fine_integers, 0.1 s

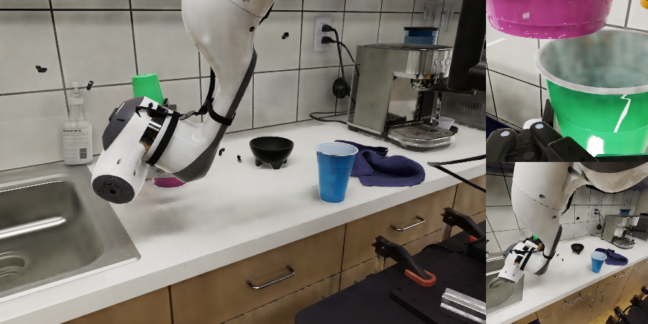R 748 273 194, 84 -50 20, 52 85 -5, 75. Camera -131 572 385, 79 -50 -35, -54 -84 0
74812,27312,19362,3309,13424,-4965,7470

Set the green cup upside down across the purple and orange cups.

75455,27575,18967,3650,13107,-4656,7495
